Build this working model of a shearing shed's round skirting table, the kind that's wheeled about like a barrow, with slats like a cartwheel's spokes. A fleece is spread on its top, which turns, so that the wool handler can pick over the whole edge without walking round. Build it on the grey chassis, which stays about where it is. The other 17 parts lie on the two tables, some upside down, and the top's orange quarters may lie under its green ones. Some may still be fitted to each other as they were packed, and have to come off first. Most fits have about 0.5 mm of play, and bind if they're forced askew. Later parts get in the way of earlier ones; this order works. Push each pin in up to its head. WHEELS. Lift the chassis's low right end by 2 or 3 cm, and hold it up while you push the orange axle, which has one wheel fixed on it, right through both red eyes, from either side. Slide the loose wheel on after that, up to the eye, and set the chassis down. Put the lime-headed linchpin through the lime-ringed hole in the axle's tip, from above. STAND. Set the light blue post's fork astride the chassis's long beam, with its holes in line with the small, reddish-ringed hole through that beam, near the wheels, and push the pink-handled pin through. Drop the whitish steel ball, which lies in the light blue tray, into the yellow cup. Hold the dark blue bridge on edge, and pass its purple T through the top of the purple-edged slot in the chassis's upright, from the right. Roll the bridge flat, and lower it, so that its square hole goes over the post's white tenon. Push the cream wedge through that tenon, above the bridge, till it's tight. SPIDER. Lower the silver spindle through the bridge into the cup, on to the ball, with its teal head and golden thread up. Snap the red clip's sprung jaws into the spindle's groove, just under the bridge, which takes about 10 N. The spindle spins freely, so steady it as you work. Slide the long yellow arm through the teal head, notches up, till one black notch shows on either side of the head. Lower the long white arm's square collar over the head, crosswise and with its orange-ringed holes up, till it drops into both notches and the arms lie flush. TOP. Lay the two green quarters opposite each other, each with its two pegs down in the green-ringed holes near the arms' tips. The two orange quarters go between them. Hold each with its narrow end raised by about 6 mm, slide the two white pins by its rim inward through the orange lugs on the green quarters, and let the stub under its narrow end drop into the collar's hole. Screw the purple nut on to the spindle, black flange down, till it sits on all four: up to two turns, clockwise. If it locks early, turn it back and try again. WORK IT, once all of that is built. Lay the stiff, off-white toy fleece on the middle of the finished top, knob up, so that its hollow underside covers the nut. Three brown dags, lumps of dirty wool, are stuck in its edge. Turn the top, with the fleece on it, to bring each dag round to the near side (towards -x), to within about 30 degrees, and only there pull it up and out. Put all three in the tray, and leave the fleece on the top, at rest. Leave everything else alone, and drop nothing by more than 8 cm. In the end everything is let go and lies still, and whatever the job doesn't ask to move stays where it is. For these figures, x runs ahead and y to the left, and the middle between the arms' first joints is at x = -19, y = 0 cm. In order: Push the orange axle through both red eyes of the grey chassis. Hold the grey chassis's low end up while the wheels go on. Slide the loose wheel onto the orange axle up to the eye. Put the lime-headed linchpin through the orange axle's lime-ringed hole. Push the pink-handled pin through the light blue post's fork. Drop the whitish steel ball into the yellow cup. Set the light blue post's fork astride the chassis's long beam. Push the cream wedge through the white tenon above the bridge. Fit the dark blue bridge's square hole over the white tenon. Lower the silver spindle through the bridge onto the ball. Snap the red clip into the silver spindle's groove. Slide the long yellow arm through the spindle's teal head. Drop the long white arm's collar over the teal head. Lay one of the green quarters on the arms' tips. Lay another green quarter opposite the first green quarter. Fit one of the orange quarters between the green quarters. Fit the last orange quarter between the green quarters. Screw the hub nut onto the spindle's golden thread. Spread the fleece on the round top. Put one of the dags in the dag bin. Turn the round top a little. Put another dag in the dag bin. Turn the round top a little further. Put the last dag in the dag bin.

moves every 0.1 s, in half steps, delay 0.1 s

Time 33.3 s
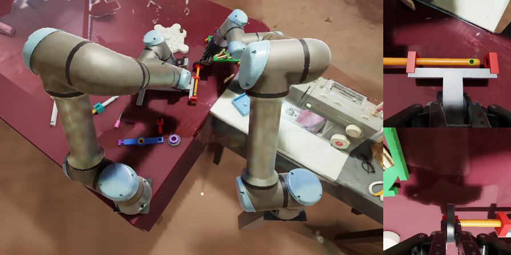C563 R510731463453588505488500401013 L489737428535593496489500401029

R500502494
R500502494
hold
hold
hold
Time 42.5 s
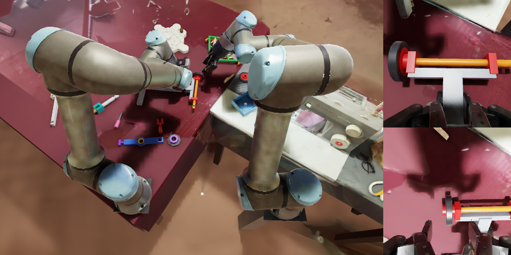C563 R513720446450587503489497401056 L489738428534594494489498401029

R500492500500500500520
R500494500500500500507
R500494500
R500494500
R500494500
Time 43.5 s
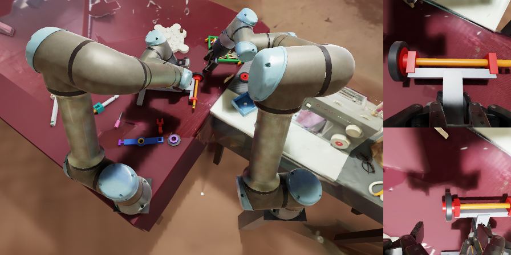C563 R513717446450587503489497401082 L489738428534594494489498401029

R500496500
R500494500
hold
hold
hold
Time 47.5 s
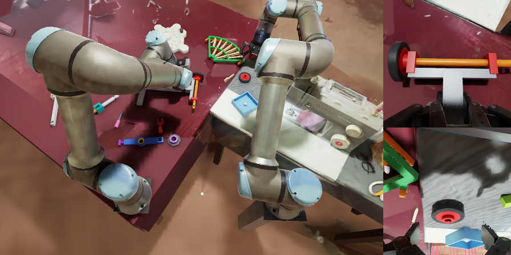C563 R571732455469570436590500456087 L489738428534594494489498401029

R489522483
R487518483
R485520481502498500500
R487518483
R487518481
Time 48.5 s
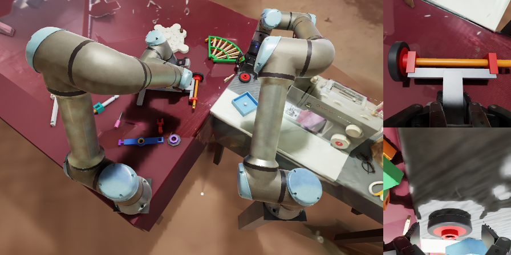C563 R567742447469570436590500456087 L489738428534594494489498401029

R494504494
R496500498502500500460
R498498498502500500460
R498496500502500500460
R498496502502500500460
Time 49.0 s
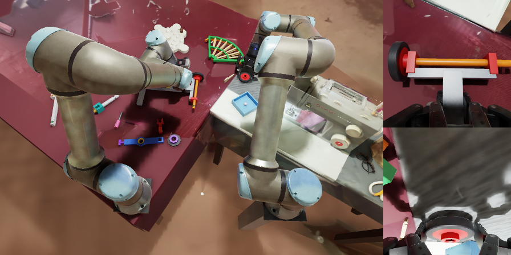C563 R566743446469570436590500456067 L489738428534594494489498401029

R498496502502500500460
R498496500502500500460
R500498500500500500460
hold
hold
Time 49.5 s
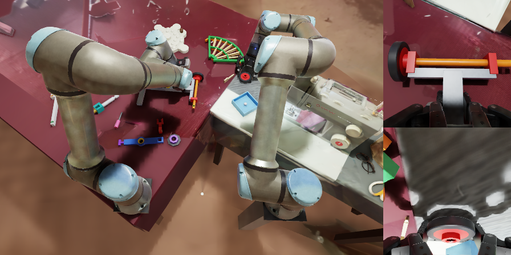C563 R566742446469571437590500456065 L489738428534594494489498401029

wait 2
R500498500
R500494500
R500482500
R500472500
R500462502
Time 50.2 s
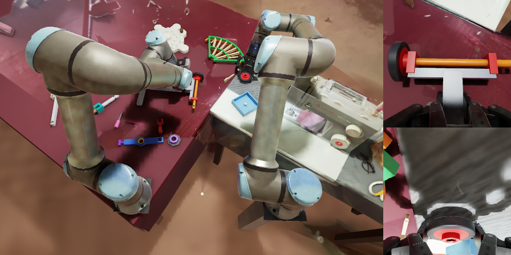C563 R566741446469570436590500456065 L489738428534594494489498401029

R500462502
R500462502
R500462502
R500460502
R500466502
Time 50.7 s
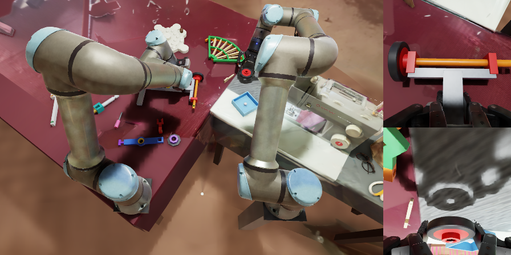C563 R566734446469570436590500456065 L489738428534594494489498401029

R500466502
R500466502
R500474502
R500486500
R500496500
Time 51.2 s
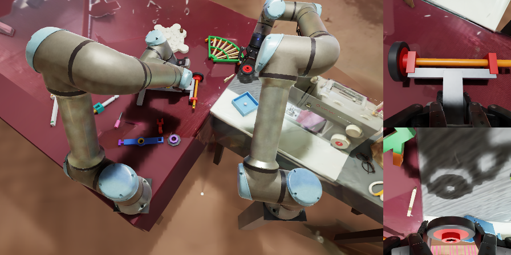C563 R566728446469570436590500456065 L489738428534594494489498401029

R500496500
R500496502
R500496502
R500496502
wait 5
R502496496502500498490
R505486486506498498490
R510472471514498493490
R513462453520496493490
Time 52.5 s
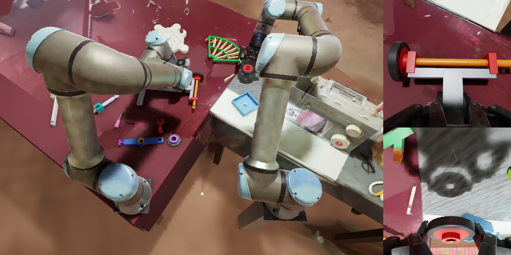C563 R566726445470572438590500457065 L489738428534594494489498401029

R516454439525498488490
R517454423527498488490
R519456415529498486490
R517466407527498486490
R515474409525498486490
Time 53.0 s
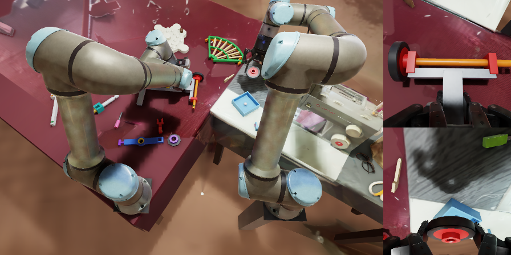C563 R570716430478586453591501459065 L489738428534594494489498401029

R511484415521498489490
R510490433517498491490
R505496456512500495490
R503500480506500498490
R502502494
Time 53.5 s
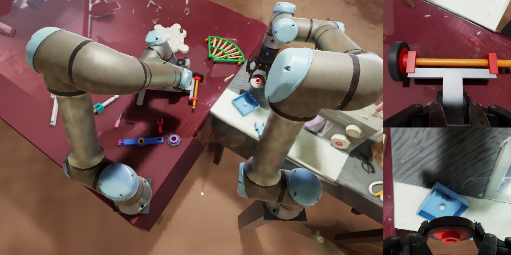C563 R571713414485593466592500460065 L489738428534594494489498401029

hold
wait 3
R492504496502498498490
R465506488508494492490
R426510472517488485490
R391510454527482478490
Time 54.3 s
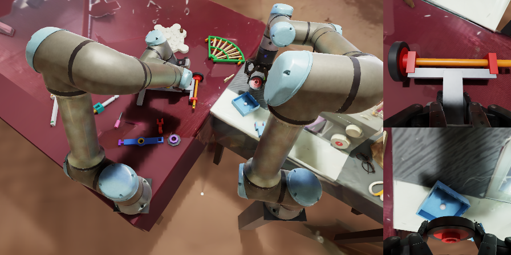C563 R568714413489594469592499462065 L489738428534594494489498401029

R368510436537478476490
R357506420545476475490
R356500402551478479490
R363496390553478487490
R379492383552480495490
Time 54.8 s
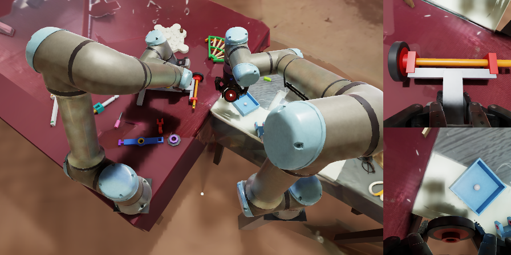C563 R539716396508600500597492476065 L489738428534594494489498401029

R399488384548482501490
R424486394542488506490
R447488415532490506490
R469492446520494505490
R486496475508496504490
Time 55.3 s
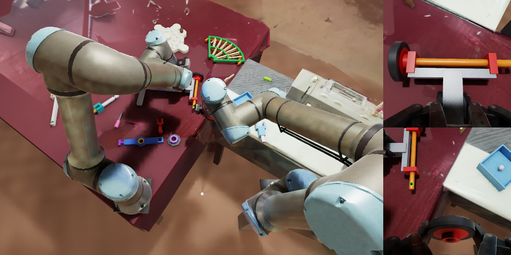C563 R520714373505594533599499486065 L489738428534594494489498401029

R496498494
hold
hold
hold
R496502504504500498490
R483508515510500495490
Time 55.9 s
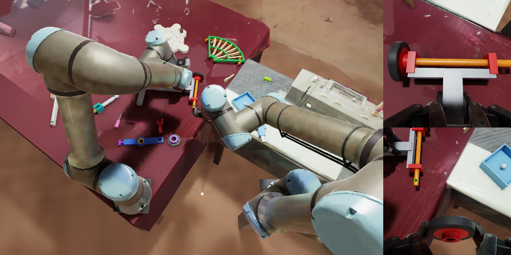C563 R518713371504594535599501487065 L489738428534594494489498401029

R466518528520498495490
R450526537528496494490
R440532536534496494490
R433536526536496494490
R433534514536498496490
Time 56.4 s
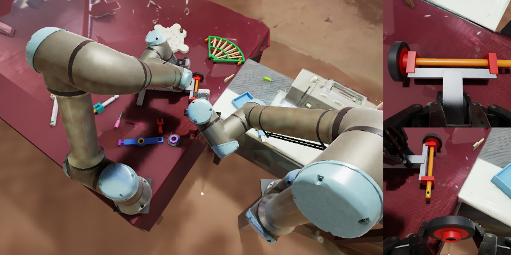C563 R508719378507584554599498489065 L489738428534594494489498401029

R440528504532498500490
R454522497526498500490
R472514496516498501490
R488508497508500500490
hold
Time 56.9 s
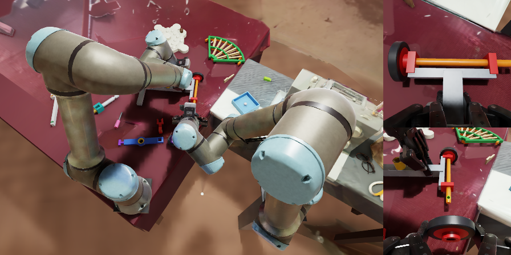C563 R499723379507573568600500490065 L489738428534594494489498401029

hold
hold
hold
R498506506
R501514512
R501522520
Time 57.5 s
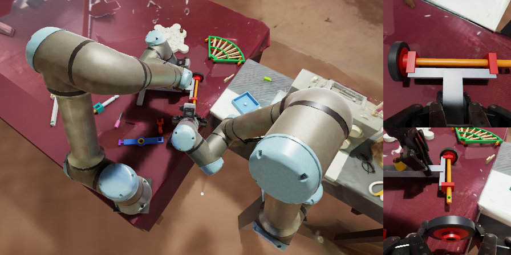C563 R498724379507572569599500490065 L489738428534594494489498401029

R503524524
R503524524
R503524524
R503524522
R503522522
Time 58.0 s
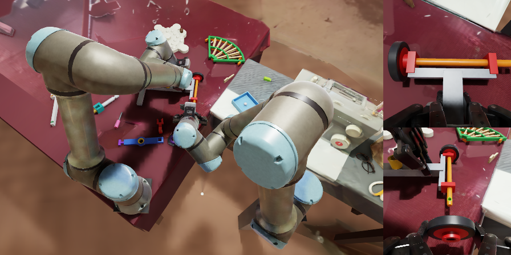C563 R499729384507572569600500490065 L489738428534594494489498401029

R503520520
R501518518
R501518516
R501516516
R503514514
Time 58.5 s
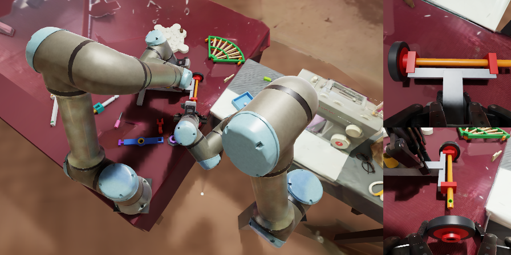C563 R499733388507572569600500490065 L489738428534594494489498401029

R503512512
R503512510
R501510510
R501510510
R501508510
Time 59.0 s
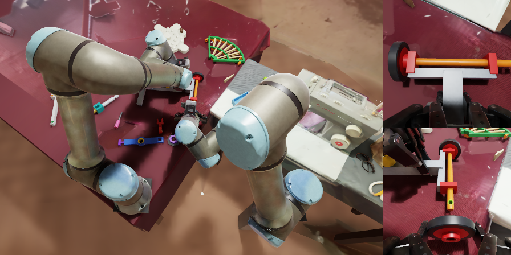C563 R499736390507572569600500490065 L489738428534594494489498401029

R502508508
R502506506
R502506506
R502506506
R500506506
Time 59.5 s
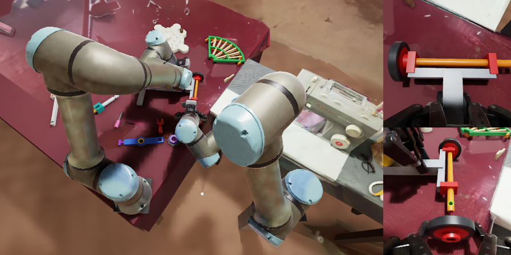C563 R499737392507572569600500490065 L489738428534594494489498401029

R500504504
R500504504
R502504504
R502506506
R502504506
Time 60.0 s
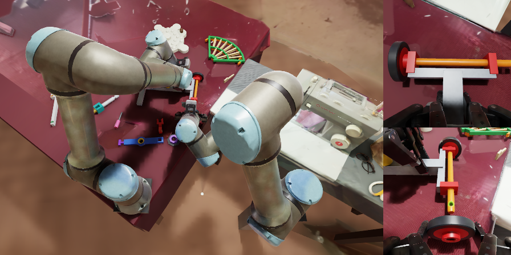C563 R499738393507572569600500490065 L489738428534594494489498401029

R500504506
R500504504
R500506504
R502504504
R502504504
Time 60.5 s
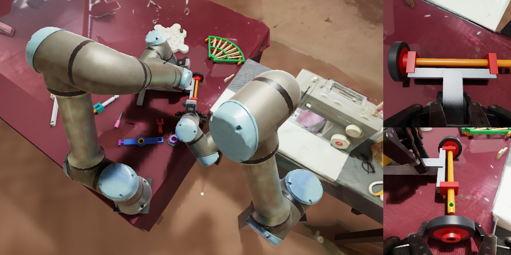C563 R499739393507572569600500490065 L489738428534594494489498401029

hold
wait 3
R500502502
R500502504
R500502506
R502500506
